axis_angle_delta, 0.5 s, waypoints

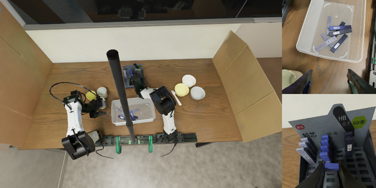R 488 -10 123, 91 18 -38, 12 -97 -19, 18. L 173 196 181, 19 -64 -75, -96 -28 0, 51. Camera -166 -43 1007, 48 -2 -88, -4 -100 0

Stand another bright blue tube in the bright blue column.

right position: 0.4 0.8 -1.5; rotation: 0.89 -0.45 0.05 1.2; gripper: 0.4
left position: 0.0 0.0 0.0; rotation: -0.25 -0.96 0.07 0.1; gripper: 5.2
